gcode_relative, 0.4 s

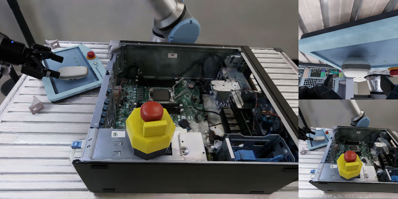R 385 243 77, -86 -14 -50, 16 -99 0, 88. Camera 111 772 480, -5 -69 -73, -100 3 5

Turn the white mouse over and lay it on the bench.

G91 G1 X-12.7 Y-2.8 Z-13.3
